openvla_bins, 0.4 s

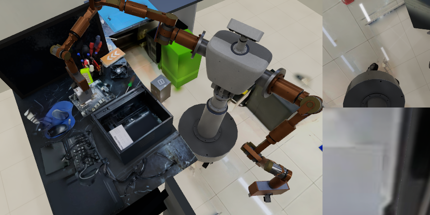R -480 -115 1342, 0 52 86, -67 -64 39, 66. L 504 450 1125, -7 60 79, -100 1 -9, 84. Base. Camera 1285, 0 -51 -86

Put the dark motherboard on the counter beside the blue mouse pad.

129 156 177 129 129 128 76 128 128 128 128 128 128 254 128 128 128
